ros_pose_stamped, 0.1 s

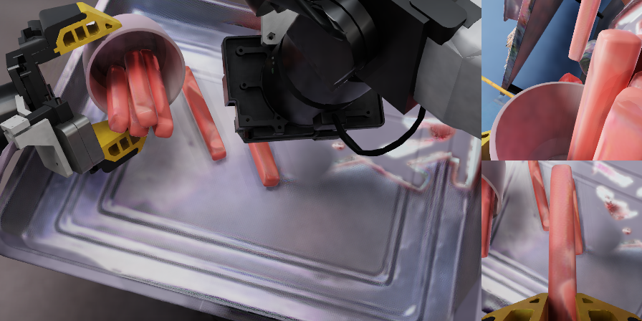R 285 9 407, 34 24 -91, 18 -97 -18, 14. L 354 144 362, 43 -90 -1, -48 -22 -85, 84. Camera -2 0 845, 48 7 -87, 3 -100 -6
right_pose: {position: {x: 0.2849, y: 0.0086, z: 0.4065}, orientation: {x: -0.975, y: -0.072, z: -0.183, w: 0.107}}
right_gripper: {position: 0.0142}
left_pose: {position: {x: 0.3538, y: 0.1438, z: 0.3622}, orientation: {x: 0.341, y: -0.623, z: 0.702, w: 0.036}}
left_gripper: {position: 0.0836}

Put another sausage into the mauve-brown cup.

right_pose: {position: {x: 0.2790, y: 0.0328, z: 0.4412}, orientation: {x: -0.975, y: -0.070, z: -0.130, w: 0.163}}
right_gripper: {position: 0.0130}
left_pose: {position: {x: 0.3537, y: 0.1438, z: 0.3622}, orientation: {x: 0.342, y: -0.623, z: 0.702, w: 0.037}}
left_gripper: {position: 0.0732}
